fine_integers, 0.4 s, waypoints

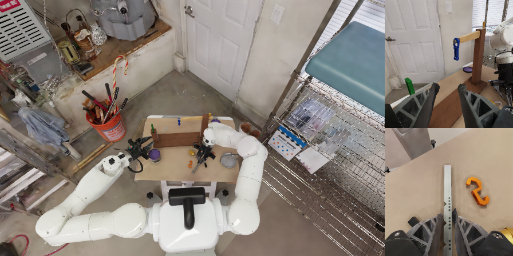R 379 -82 17, -39 27 -88, 59 81 -1, 11. L 425 193 245, 70 -66 -28, -69 -72 -5, 31. Camera -99 3 1283, 50 -3 -86, -3 -100 2
37859,-8190,1710,-8260,-25275,-1913,1079,42476,19302,24452,20494,-8731,15723,3093

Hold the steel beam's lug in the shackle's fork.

38015,-6629,8845,-11399,-22681,-2264,0,39586,16328,24509,17614,-12354,19327,3450
